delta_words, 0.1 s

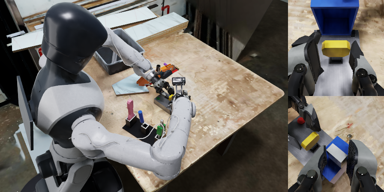R 203 881 840, 10 49 87, 99 -10 -6, 27. L 151 937 887, 67 35 -65, -70 0 -72, 35. Camera 1037, 0 73 69, 100 0 0

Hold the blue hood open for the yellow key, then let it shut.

R right 0 close 7 L right 1 down 1 tipaway 0 close 35
